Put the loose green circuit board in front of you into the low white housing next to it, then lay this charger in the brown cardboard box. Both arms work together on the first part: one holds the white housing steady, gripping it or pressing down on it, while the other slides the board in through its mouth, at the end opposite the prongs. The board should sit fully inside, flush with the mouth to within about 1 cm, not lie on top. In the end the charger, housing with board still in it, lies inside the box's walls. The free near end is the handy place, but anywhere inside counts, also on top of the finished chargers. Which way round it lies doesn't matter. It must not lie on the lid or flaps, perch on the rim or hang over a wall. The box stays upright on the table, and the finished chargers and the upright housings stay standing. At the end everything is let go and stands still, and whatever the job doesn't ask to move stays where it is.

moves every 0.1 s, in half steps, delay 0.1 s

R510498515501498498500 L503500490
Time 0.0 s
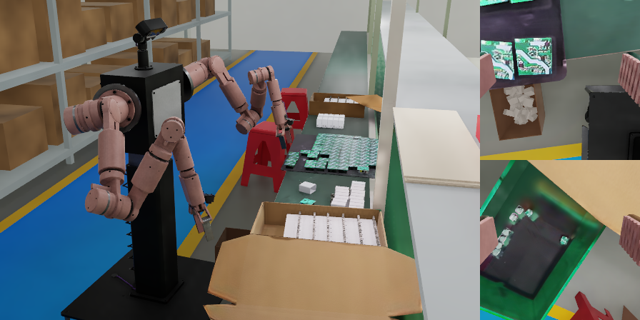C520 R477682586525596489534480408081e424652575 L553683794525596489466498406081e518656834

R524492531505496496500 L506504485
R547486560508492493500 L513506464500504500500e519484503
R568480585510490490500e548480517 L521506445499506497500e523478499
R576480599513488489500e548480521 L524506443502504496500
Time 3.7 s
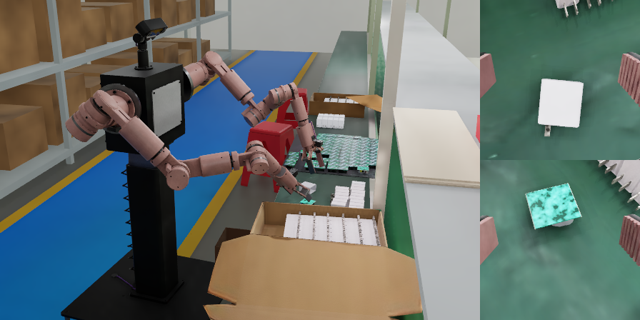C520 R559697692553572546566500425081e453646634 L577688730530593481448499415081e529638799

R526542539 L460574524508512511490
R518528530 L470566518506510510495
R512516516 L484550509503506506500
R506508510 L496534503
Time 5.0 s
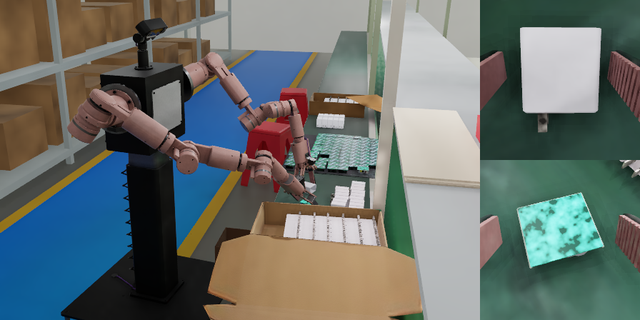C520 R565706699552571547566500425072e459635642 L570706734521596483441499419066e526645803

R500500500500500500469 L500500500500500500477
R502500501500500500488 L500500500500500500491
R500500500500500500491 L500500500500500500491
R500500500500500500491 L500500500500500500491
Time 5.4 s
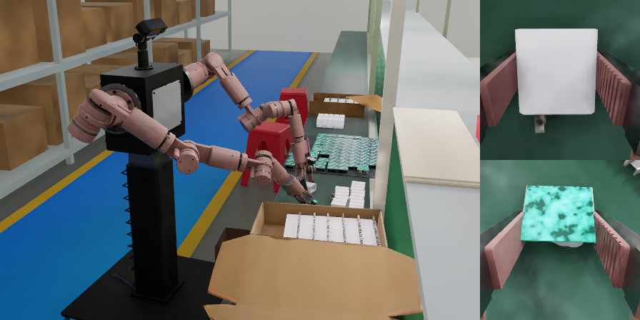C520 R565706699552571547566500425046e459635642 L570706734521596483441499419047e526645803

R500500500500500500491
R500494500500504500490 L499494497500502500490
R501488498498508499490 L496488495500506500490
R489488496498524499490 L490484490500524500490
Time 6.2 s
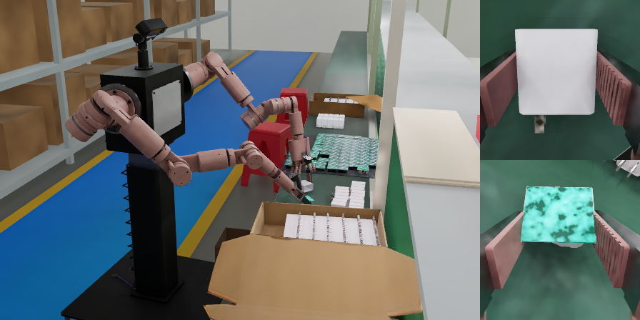C520 R561703697565571527538500407046e449648645 L565704731513596477415499447048e528642805

R461498497500552500490 L483498486500572500490
R460496499501552498490 L482498483500572500490
R460498499500552500490 L483498481500570500490
R466502500500546500490e503452557 L482498483500570500490
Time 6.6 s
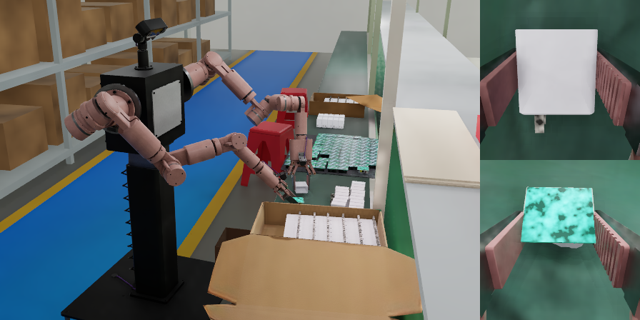C520 R551703694570571494492500400046e441648660 L561704727498597474400500508048e532635804

R472502501500540500490e519436545 L482496483500568500490
R484504496497528501490 L485496485500556500490
R489506503498518499490 L487496486498546499490
R495504502498510499490 L493498492498524499490
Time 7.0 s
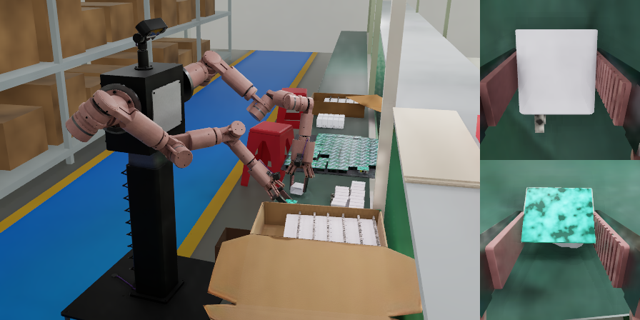C520 R546705693567571477468500405046e443638669 L557704724487597477414500551048e533629798

R500498504e509484500
hold
hold
hold
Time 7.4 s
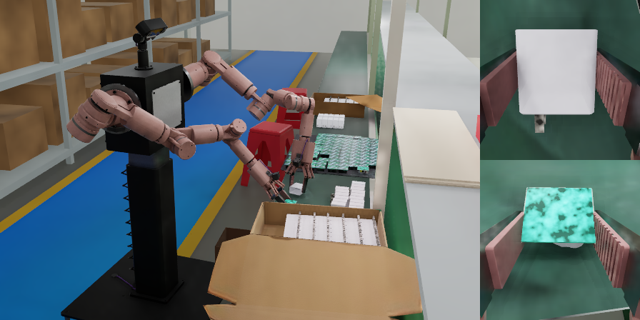C520 R546705694566571477468500405046e445633671 L557704724487596477415501553048e533628797

hold
R500502500e500504496
R503504499e506500494
R503504499500500500525
R501500498500500500525e501506494
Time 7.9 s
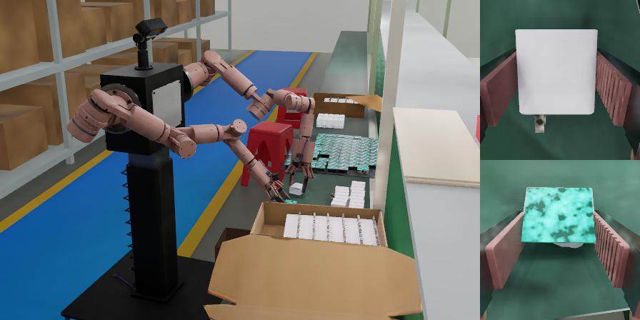C520 R546706694566571477468500405048e445632671 L557704724487596477415501553048e533628797

R500500500500500500519e499508493
R500500500500500500505
Re500506496
hold
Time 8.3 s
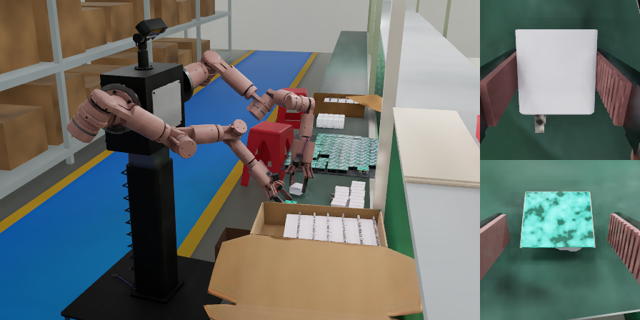C520 R547705694567571477468500405069e445632671 L557704724487596477415501553048e533628797

hold
R500494500500496500506
R497486501500494500506
R496486498502480501511
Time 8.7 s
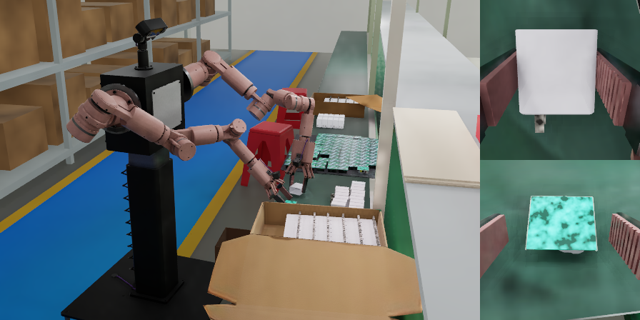C520 R547704695567571479470500405073e444638666 L557704724487596477415501553048e533628797

R499486497502466501508e491584417
R499498490501456503505e500576395
R501498489496446503500
R500502487499446502500
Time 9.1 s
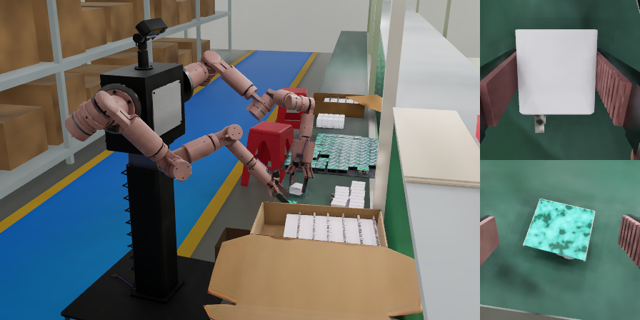C520 R547702694569573502504499400080e443651650 L557704724487596477415501553048e533628797

R500504487499446502500
R501504485498446504500
R501502485498446504500
R501500485498446504500
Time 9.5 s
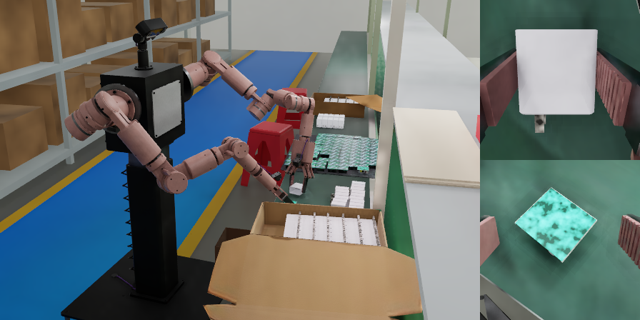C520 R546702693562574526541499409080e445655632 L557704724487596477415501553048e533628797

R500502487498446504500
R502502488500446504500
R502500488500446504500
R501502489500452504500
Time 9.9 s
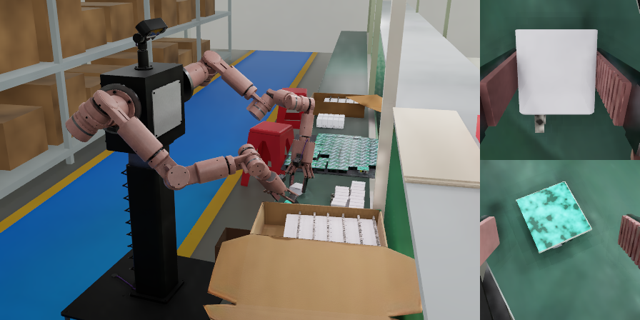C520 R546703692544576549576499435080e452648622 L557704724487596477415501553048e533628797

R501506494500460504500
R500510496501472503489
R499510502502482501489
R499508502502490501488
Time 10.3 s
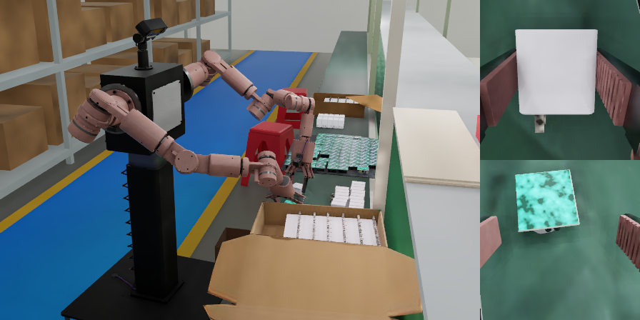C520 R547706689527577558591499459071e460636625 L557704724487596477415501553048e533628797

R500504504502496501495
hold
hold
hold
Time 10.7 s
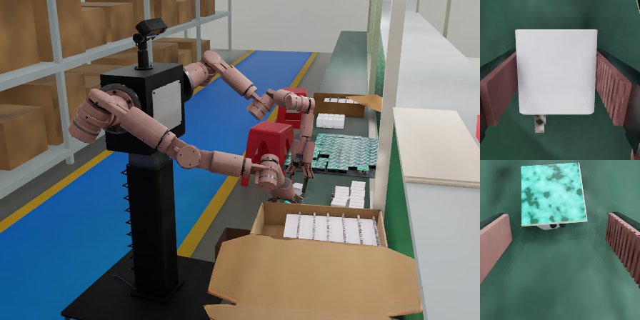C520 R546706690525577559592501461067e462633627 L557704724487596477415501553048e533628797

hold
R499500502
R498498504500498500500
R498498504
R500500504500498500500
R499500506e506486510
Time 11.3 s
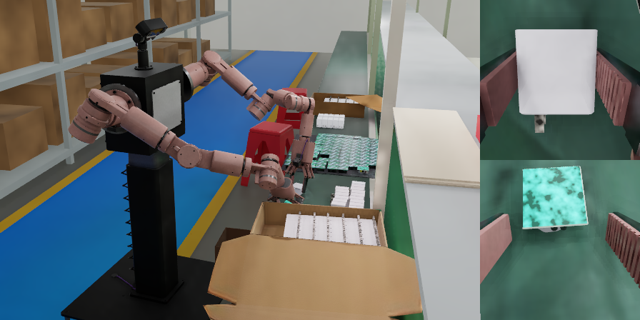C520 R546706690524577559592500462067e462633627 L557704724487596477415501553048e533628797

R500498504
hold
hold
hold
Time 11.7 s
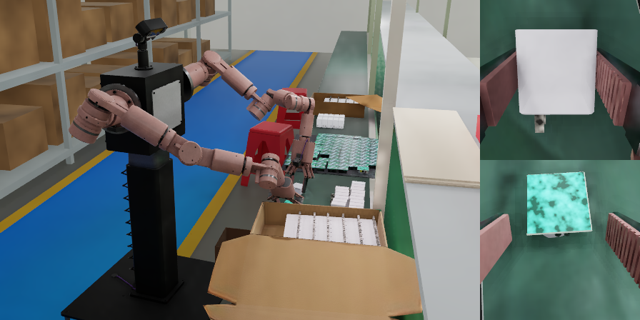C520 R546706691524576560593501462067e463631628 L557704724487596477415501553048e533628797

hold
R500500500500498500466
R500500500499498502466
R499500502499500502477
R499500502500500500493e497508496
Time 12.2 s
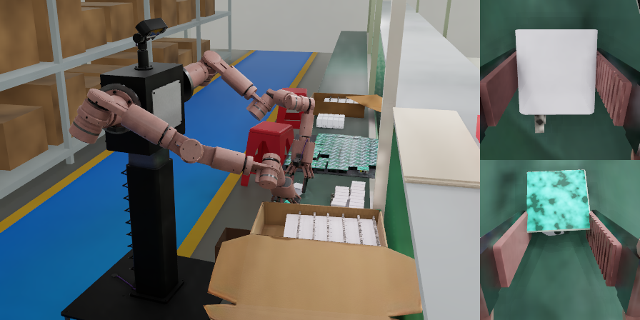C520 R546706691523577560593501463041e463630629 L557704724487596477415501553048e533628797

R498502499500500500493
R500500500500500500493
R500496500
R500490500 L499500497
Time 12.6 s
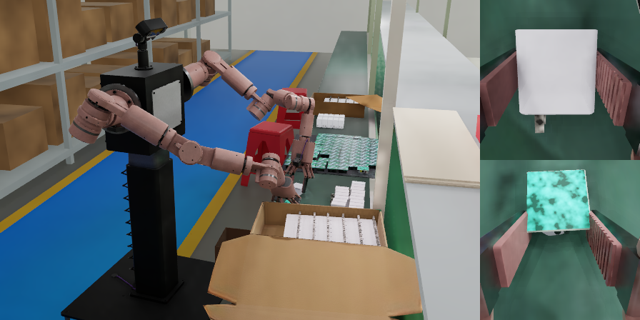C520 R546706691524577560593500462041e462632628 L557704724487596477415501553048e533628797

R491488504500512500490 L493502483
R482486508500522500490 L487506470
R471500511498524499490 L481508460
R473502512498530499490 L477508455
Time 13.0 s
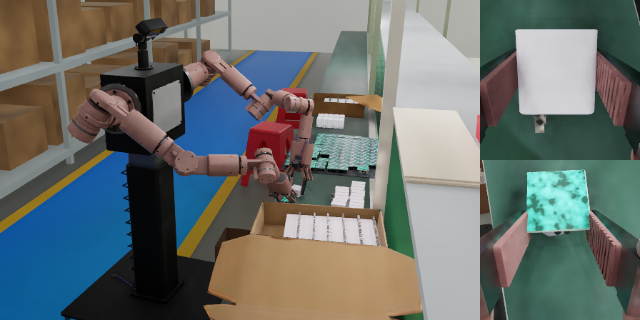C520 R543703694531577556587502450041e457641622 L554705718486596477415500552048e532627792

R480506512499524497490 L479506459
R488506509499514497490 L484504466
R497504505500508500490e496504495 L489504478
R503502504 L493502487
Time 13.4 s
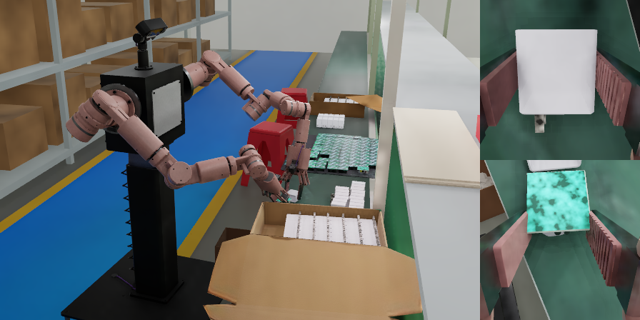C520 R540704696538577552580501440041e452647619 L551706711486596477415500552048e529626786

L497500494
hold
R502498496
R502498496
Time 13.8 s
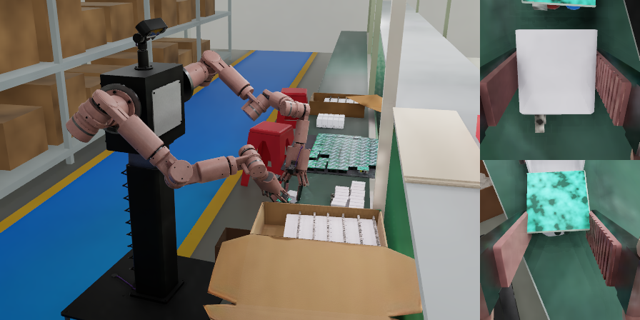C520 R540704696538577551579501439041e453647619 L550706710486596477415500552048e529626785

hold
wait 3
R502500501500498500490
R504500500500496500490
R504500500500496500490
